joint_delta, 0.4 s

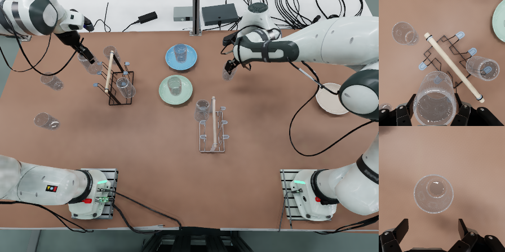R joints 28 31 0 -98 -1 129 1, 586 -208 120, -1 0 -100, 47 -88 0, 88. L joints -8 5 8 -116 0 120 39, 564 524 263, -1 0 -100, -63 -77 0, 69. Camera -10 29 936, 32 2 -95, 0 -100 -2

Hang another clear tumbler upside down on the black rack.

R502585500583499504503501 L500532498465493568500460
